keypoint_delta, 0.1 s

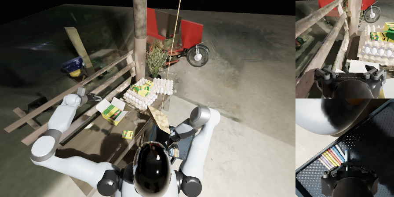R 263 1149 433, 10 99 3, -59 3 80, 7. L -425 813 780, 31 60 74, 92 0 -38, 102. Camera 1113, 2 73 68, 100 -2 0

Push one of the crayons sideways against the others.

R487502494501499506497500489
